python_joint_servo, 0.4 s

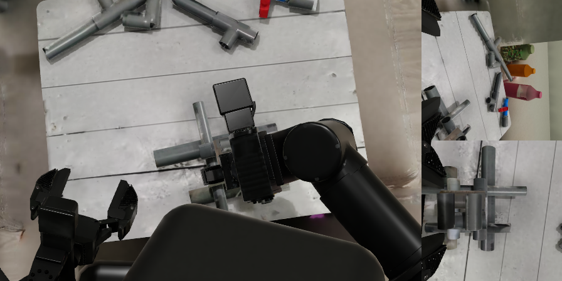R joints -14 -11 42 -88 -81 62 -67, 288 -19 132, 14 4 -99, 26 -97 0, 64. L joints 19 60 -52 -112 41 -16 39, 266 213 207, 80 -16 -58, -19 -98 1, 82. Camera 119 29 1308, 18 0 -98, 2 -100 0
right.servo_j([-0.249, -0.199, 0.728, -1.534, -1.407, 1.087, -1.167])
right.gripper.move(0.064)
left.servo_j([0.340, 1.046, -0.905, -1.953, 0.712, -0.274, 0.672])
left.gripper.move(0.082)

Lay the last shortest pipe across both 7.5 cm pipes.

right.servo_j([-0.128, -0.391, 0.694, -1.900, -1.511, 1.030, -1.282])
right.gripper.move(0.065)
